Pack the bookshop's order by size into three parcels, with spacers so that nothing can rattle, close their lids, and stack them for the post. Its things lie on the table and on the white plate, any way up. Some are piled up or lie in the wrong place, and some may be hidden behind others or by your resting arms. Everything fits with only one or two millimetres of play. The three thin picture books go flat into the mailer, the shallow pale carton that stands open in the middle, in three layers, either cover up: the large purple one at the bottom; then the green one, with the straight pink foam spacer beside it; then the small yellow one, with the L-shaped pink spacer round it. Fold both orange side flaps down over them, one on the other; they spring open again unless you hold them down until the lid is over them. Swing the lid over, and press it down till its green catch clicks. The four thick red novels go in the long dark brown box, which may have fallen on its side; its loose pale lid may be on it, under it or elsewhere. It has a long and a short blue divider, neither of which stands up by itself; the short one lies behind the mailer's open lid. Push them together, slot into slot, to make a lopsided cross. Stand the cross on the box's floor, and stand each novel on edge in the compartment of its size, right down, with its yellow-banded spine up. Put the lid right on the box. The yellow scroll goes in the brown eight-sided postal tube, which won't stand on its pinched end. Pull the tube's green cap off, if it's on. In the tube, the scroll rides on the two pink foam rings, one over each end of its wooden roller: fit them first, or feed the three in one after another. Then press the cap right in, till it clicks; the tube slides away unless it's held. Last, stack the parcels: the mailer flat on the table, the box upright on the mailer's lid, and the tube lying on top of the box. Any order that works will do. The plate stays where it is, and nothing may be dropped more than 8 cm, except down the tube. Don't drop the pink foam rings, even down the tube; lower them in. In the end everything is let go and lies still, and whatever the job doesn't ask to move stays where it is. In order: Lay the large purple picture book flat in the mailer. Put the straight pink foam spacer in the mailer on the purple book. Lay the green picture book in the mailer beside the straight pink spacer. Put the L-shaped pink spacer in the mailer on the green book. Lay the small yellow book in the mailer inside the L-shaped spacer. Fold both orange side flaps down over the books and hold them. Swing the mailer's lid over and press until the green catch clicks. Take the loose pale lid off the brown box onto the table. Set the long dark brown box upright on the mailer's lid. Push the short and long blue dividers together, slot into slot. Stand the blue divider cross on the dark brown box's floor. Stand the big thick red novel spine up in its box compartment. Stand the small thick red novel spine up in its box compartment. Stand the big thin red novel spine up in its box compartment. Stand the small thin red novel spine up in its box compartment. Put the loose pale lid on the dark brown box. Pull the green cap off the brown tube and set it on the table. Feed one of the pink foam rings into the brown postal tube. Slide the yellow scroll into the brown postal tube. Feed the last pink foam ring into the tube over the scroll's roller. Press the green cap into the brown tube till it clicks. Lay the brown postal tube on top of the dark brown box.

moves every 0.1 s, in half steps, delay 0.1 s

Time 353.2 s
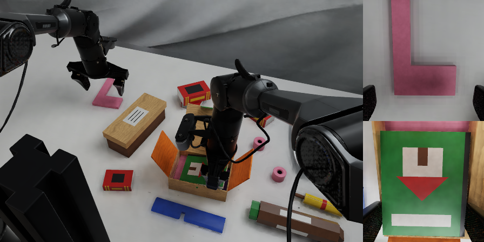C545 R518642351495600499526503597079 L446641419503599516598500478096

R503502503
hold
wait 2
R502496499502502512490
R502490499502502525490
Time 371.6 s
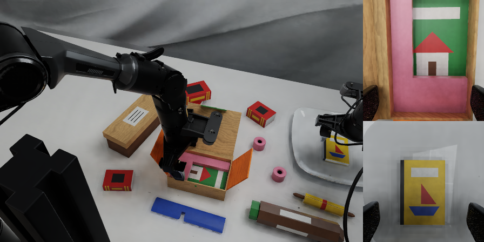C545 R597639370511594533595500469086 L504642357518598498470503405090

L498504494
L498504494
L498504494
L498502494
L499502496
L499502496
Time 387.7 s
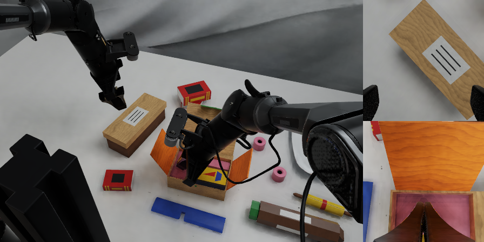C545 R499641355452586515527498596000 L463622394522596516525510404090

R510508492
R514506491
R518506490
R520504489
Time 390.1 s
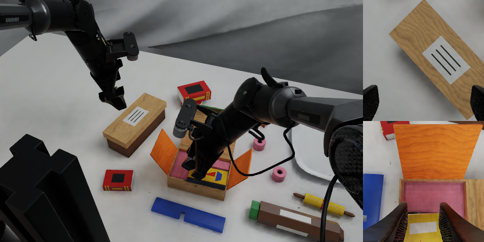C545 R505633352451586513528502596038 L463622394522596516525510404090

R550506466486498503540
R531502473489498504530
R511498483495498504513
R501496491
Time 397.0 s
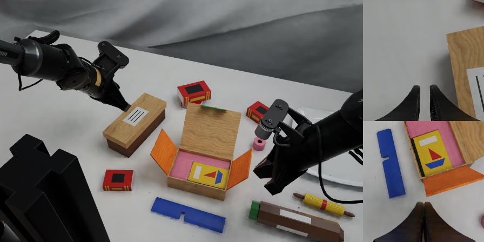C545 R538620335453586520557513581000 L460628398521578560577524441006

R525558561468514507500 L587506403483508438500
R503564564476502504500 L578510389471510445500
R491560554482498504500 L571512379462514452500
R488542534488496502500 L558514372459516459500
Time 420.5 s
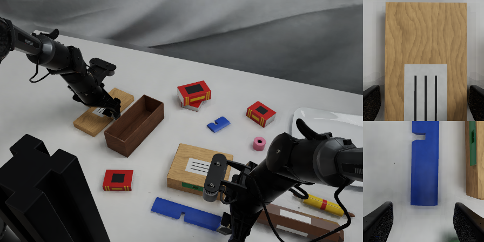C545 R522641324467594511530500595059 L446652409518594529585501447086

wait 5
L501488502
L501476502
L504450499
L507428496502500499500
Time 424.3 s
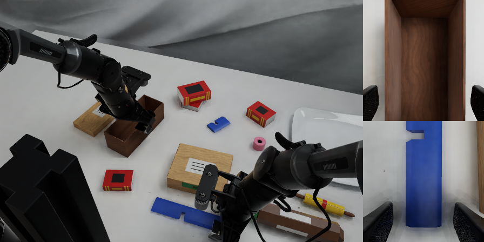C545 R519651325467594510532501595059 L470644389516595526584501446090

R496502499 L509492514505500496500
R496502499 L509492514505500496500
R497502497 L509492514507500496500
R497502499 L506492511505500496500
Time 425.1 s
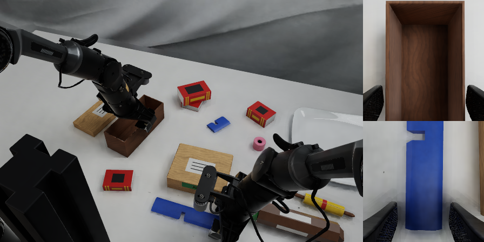C545 R518652325467594511531500595051 L471644390517594529584501446081

hold
hold
R501500502500500500494 L500498500500500500494
R501500502500500500494 L500500500500500500494
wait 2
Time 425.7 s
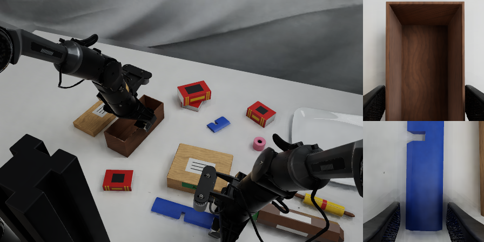C545 R518652325467594511531500595045 L471644390518594529584501446075

hold
hold
R501500502500500500479 L500500500500500500479
R500500500500500500479 L500500500500500500479
R500500500500500500489 L500500500500500500489
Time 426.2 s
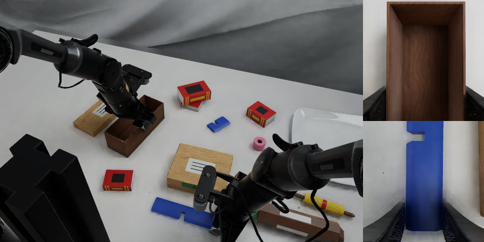C545 R518652326467594511531500595035 L471644390518594529584501446065

R500500500500500500490 L500500500500500500490
R500500500500500500490 L500500500500500500490
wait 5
R500488500 L498488501
R498478501 L497478499
R506440504512504504490 L523450486504520501490
R512404511522508509490 L549424475507540502490
R543400521525526511490 L567416460509558501490
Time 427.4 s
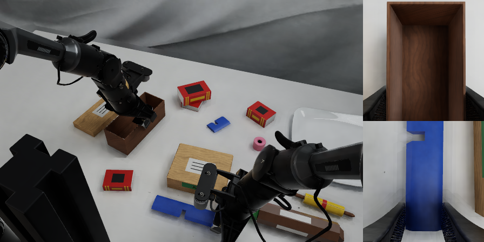C545 R518648326467593514531497595035 L472639390519594529582502443065

R574414530519542513490 L574418451509564501490
R600434532513552513490 L572436444507564502490
R610444530508556512490 L569448441504564505490
R613452523506558513490 L567462437502566506490
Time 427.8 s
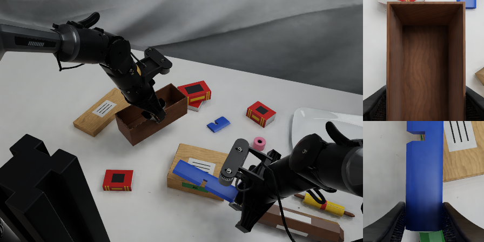C545 R530634332467589532550488586035 L484627384528592527558506419065

R615454516506560513490 L567472435499566504490
R618458506506560513490 L565480431498566505490
R619458502508562512490 L563488430498566505490
R616462492508562512490 L560502427494566506490
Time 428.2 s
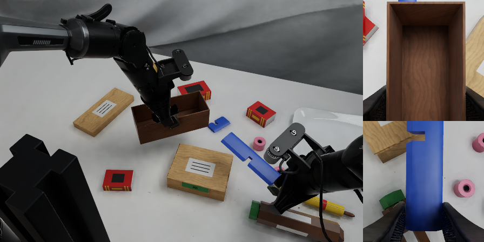C545 R550628335475586545576488564035 L496622375534592517525508404065

R614464487506562513490 L558512423492566507490
R595480480503552514490 L554520422490564508490
R576492481500542513490 L551526421489564506490
R539506485497526510490 L541526429489556506490
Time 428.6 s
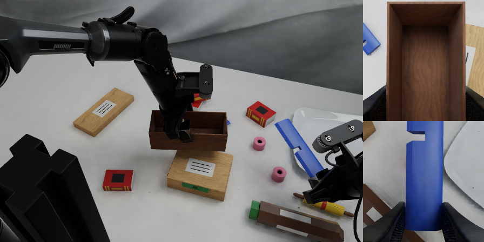C545 R569624333487584553593491537035 L506624365535594502489506401065

R516510490494514508490 L533522436489548504490
R502508495496506506490 L521516451491534503490
R499506496498504505490 L513510464492524503490
L505506477494514502490
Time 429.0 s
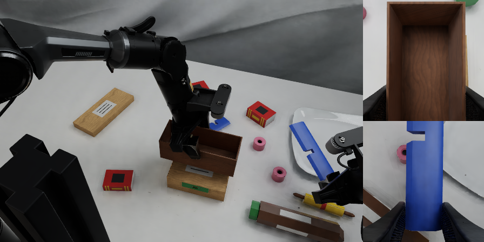C545 R572625332488584553595494530035 L512627357533594491466503406065

L501502483494508502490
L497502486494504502490
R499500496 L498502488494504502490
L498502488494504502490
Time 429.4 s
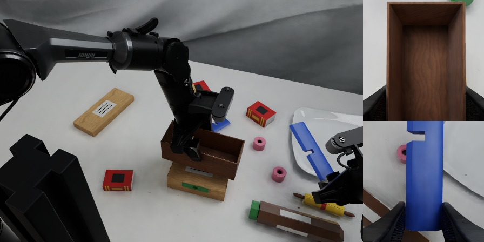C545 R572625332488584553595495530035 L512627356532594490463503407065

L498502488494504502490
L499502490
L500500494
hold
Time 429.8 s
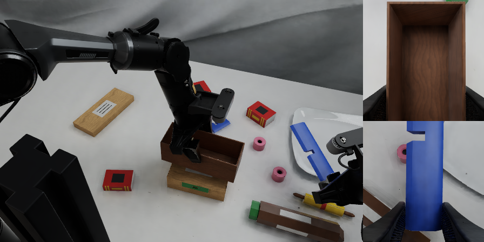C545 R572626332488584553596496529035 L512627355531594488462501408065

hold
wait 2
L500508500
L500514500
L500520500
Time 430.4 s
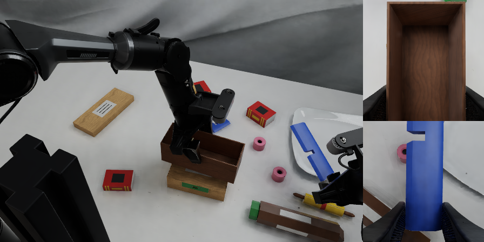C545 R572626332488584552596496529035 L512628354531594487461500408065

L500522500
L501520502501498497490
L501518504
L501520504
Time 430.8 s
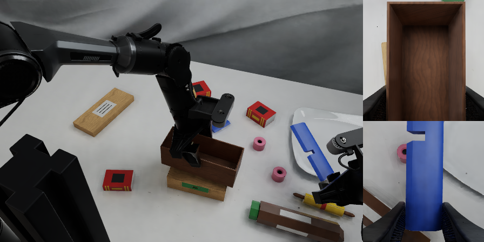C545 R572626332488584552596496529035 L512630354531594486461499408065

L499514504
L499510504
L499506504
L499506504
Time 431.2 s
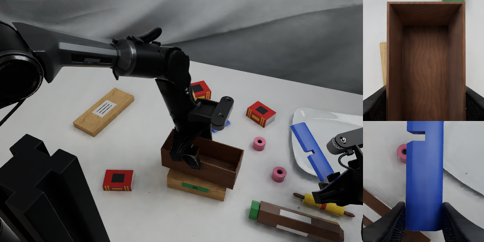C545 R572626332488584552596496529035 L512632354531594486461500408065

L499506504
L499506504
L499504503
hold
hold
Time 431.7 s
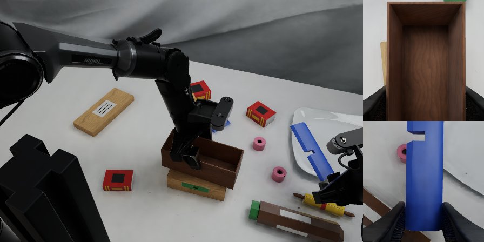C545 R572626332488584553596496529035 L512632354532594487461500408065

L499502503500498500515
L499502503500500500515
L498500501501500502510
hold
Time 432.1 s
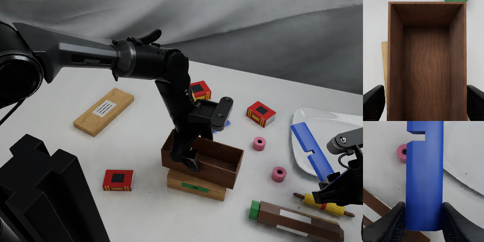C545 R572626332488584553596496529035 L512632354532594487461501408078

hold
hold
hold
hold
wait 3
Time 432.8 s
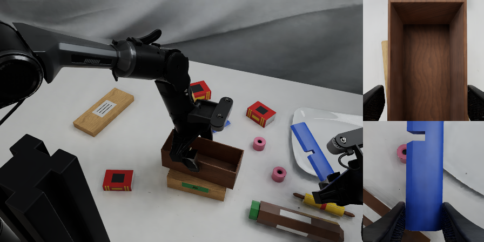C545 R572626332488584553596496529035 L512632354532594488461501408079

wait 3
R480496505501494504490 L499488498
R462492507502488506490 L499478498
R424482511505478513490 L492450494506504498500
R394472513507470521490 L484426491513508495500
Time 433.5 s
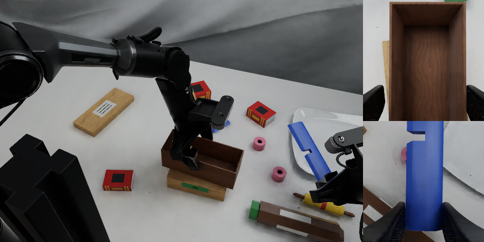C545 R569625332485584553595498531035 L512631354531594487461500408079

R375470513507464527490 L464410483531522492483
R370468510506462530490 L447410474545532489483
R369470507506462530490 L431420466553538488478
R367476501502462531490 L430428469557542487486
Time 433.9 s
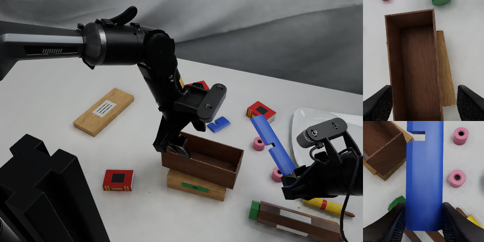C545 R551621333463578550588511547035 L506617350534594498451516414060

R367484495498462532490 L431434471560542484480
R368488490496460533490 L432440473560542484486
R368488486495460534490 L432448473560542484489
R367488482493462534490 L432454473560542484495
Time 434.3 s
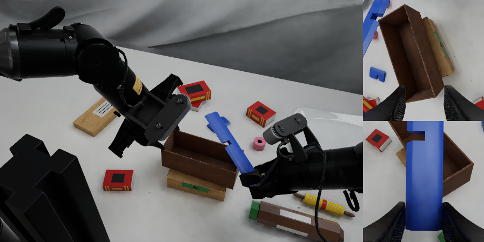C545 R530619332441570540574526562035 L493606344542589518436543437036

R370492477489464535490 L434462474558540484500
R372496472487464536490 L436468473558540484500
R389498472488470532490 L448478478551534487500
R407500475491474529490 L458484483544530487500
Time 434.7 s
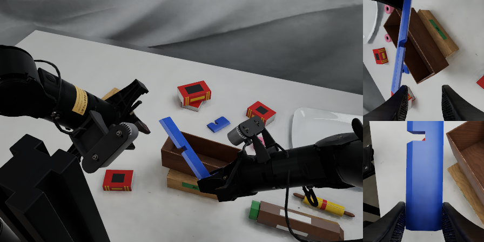C545 R510618328423559523555543571035 L481600338554578533429563468033

R433498483494482521490 L475490489533522491500
R452498489496486514490 L485492494523516492500
R470498493499490509490 L497492497513510494500
R482498498501492504490 L502492499509506495500
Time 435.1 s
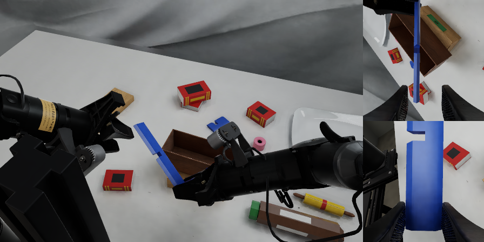C545 R500618326416552514545552573035 L476599336560570538428568487033

R489500498501494504490 L504494501505502496500
R490498497501494502490 L504496501
R490500497501494502490 L503496501
R490500497501494502490 L503496501
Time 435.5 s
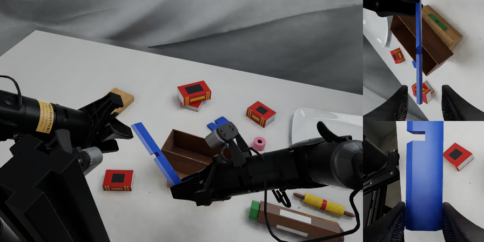C545 R500618326415551514544552573035 L476599336561569539428569489033

R492500496 L502496499
R495500498
hold
hold
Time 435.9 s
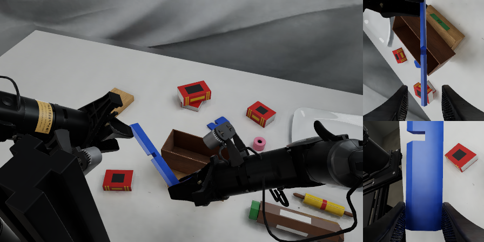C545 R498618325415551512542553574035 L476598336562568539429570490033

hold
hold
L515516512
L529534524499500496500
L534536526
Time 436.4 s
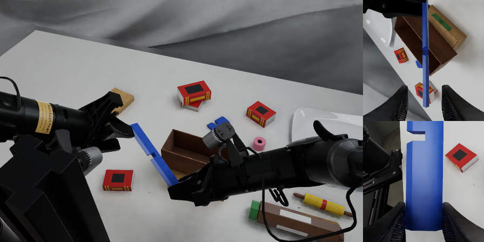C545 R498618325415551512541552574035 L477599336563567539430571491033

L532536525
L520524516
L512516511
L504512507498500501494
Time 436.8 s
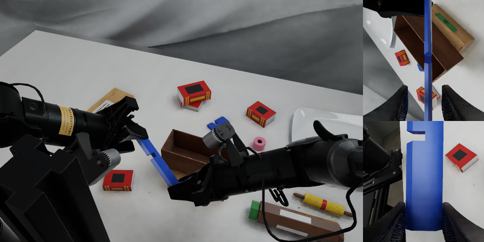C545 R498618325415551512541552574035 L482604339564566539431572491033

L502508506498500501494
L499508504
L499508504
L499508503
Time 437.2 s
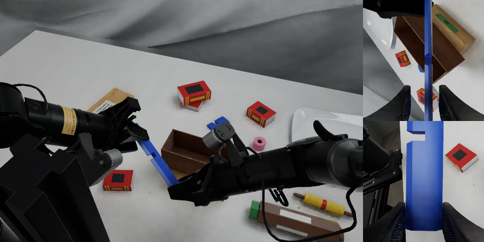C545 R498618325415551512541552574035 L482604339565566538431572492027

L499508503
L499506503499498503495
L499504503499498503495
hold
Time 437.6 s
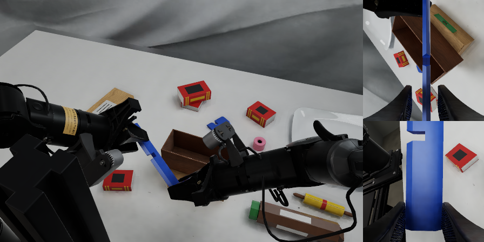C545 R498618325415551512541552574035 L482605340564567538431572491024

hold
hold
hold
L500500500500500500494
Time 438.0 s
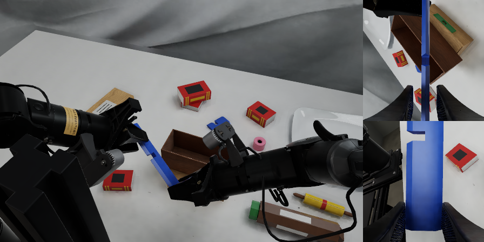C545 R498618325415551512541552574035 L482605340564567538431572490023

L500500500500500500494
hold
hold
hold
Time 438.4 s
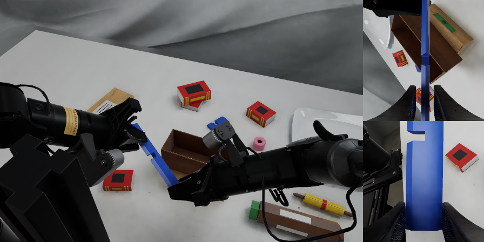C545 R498618325415551512541552574035 L482605340564567538431572490017

hold
L500500500500500500483
L500500500500500500483
L500500500500500500493
L500500500500500500493
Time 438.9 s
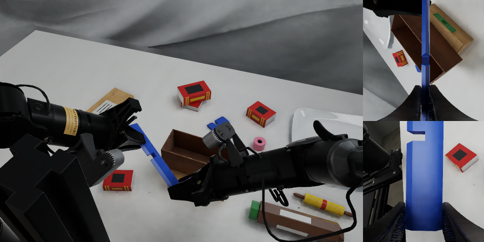C545 R498618325415551512541552574035 L482605340564567538431572490008

L500500500500500500493
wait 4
R500500500500500500517
R500500500500500500517
R500500500500500500512
hold
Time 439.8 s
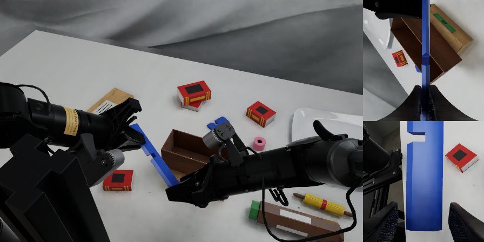C545 R498618325415551512541552575050 L482605340564567538431571490007

hold
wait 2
R513494500 L492500513500494500493
R523490499 L482500529500488500493
R537472504506502498500 L461498558500474500493
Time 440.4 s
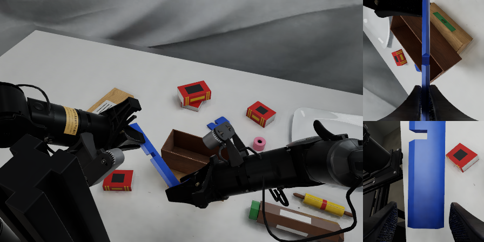C545 R499618325414551511541552575051 L481605341563567539431571489007

R549452515511506496500 L444498578500464500493
R550450553521510488509 L432498585499456498493
R546458586527516480509 L425498585499456498493
R544484612525520475511 L418498581499454498493
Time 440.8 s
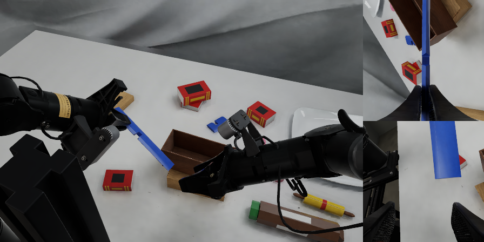C545 R505612329416552516543545578057 L472605353553567551434571475007

R549506625521524469507 L414498576499456498493
R555524629517526469510 L423498560499462498493
R558536628513528470507 L433498546499468498493
R560538627512530473510 L455498530499478496493
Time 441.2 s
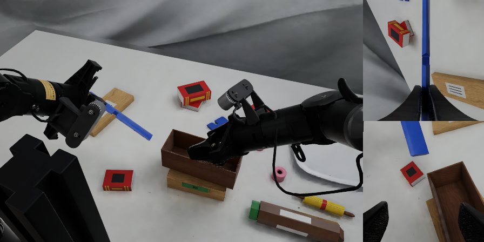C545 R511612347427561530555528579070 L459605365540567563442571460007

R560538627514530474507 L469498519499484498493
R562538627514530474507 L486498509499492498493
R566540625514528474500 L495498504
R567546621513528477500
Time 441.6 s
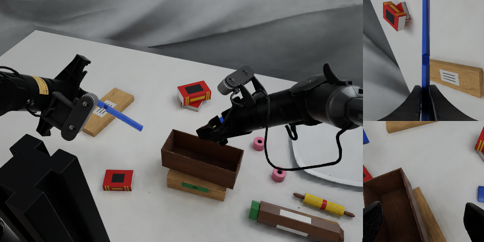C545 R518619367440568542567513573081 L454605368535567566446571456008

R565550617511528477500
R560568602506524481500
R555580587502522482500
R545582563497518486500
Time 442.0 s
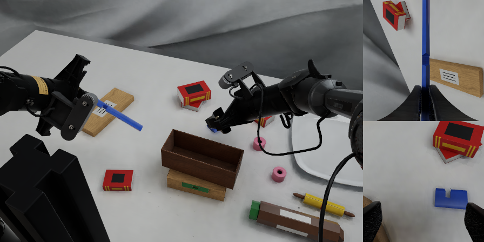C545 R525629383452572550574503567082 L454605368535567566446571456008

R536574545497516491500
R527550531498512494500
R523530524501510496500
R521510518503510497500
